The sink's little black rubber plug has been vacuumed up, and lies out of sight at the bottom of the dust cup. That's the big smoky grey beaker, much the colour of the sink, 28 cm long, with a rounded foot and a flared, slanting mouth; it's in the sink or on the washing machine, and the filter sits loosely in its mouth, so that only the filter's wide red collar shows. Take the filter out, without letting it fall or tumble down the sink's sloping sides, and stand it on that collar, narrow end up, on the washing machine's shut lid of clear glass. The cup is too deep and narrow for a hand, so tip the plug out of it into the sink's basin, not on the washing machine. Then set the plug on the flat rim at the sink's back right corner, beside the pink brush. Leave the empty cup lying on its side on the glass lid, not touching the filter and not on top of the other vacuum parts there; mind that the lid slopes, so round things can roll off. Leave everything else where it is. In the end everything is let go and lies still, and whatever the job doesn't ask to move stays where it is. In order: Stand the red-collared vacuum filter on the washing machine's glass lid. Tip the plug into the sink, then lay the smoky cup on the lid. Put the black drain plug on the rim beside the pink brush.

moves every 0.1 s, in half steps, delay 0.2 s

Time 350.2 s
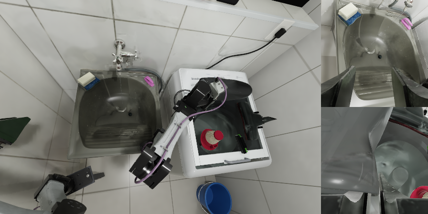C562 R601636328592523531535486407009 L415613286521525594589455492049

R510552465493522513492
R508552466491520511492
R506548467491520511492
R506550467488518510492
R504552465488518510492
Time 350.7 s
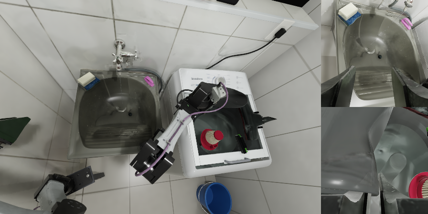C562 R603641326592529525529489405009 L415613286521525594589455492049

R504550465488518510492
R503550463487518510492
R501552464487516510492
R500546466486514509492
R499540469487512506492
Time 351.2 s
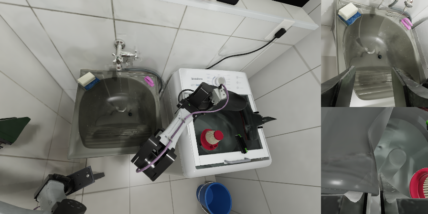C562 R604644325592532521526490404009 L415613286521525594589455492049

R497538470487512506492
R497538470487512504492
R497538470487512504492
R497538470487512504492
R498532473489510505492
R498520482492506502492
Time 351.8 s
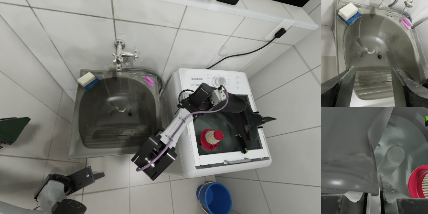C562 R604646323592534518523489403009 L415613286521525594589455492049

R499510490494504502492
R498506494
R499502498
hold
hold
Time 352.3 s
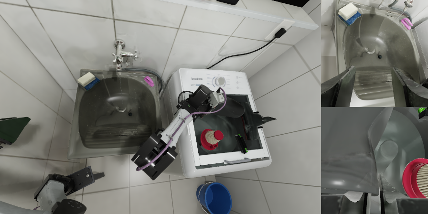C562 R604649320592536513520485403009 L415613286521525594589455492049

hold
R499506503
R499512503
R499514503
R501514504
R504510505
R504504507505498496492
R505502509507498496492
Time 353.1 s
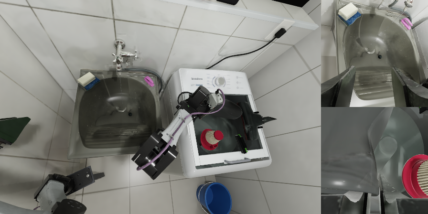C562 R603652320592538512520483404009 L415613286521525594589455492049

R505500511509498495492
R506500513507498496492
R505504511507498496492
R504510511505498496492
R503512510506496498492
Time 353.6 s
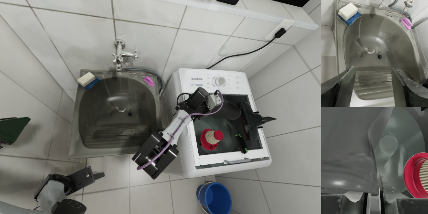C562 R603654320592538512520483403009 L415613286521525594589455492049

R500516508
R500522506
R498522507
R498526507
R495532506497494505492
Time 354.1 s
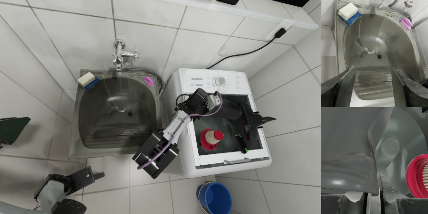C562 R604655320593535513518486403009 L415613286521525594589455492049

R500500500500500500492
R500500500500500500492
hold
hold
R500502500498500501537
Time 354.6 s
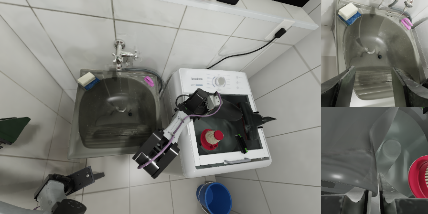C562 R604655321593533513518487402008 L415613286521525594589455492049

R500502500498500501537
R498502501498498501529
R498504501
R499504503
R497504503
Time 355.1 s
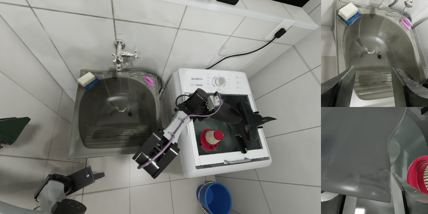C562 R605655320594532512517488402044 L415613286521525594589455492049

R497504503
R469494501
R442484497499496503500
R419474494497496503500
R439480486
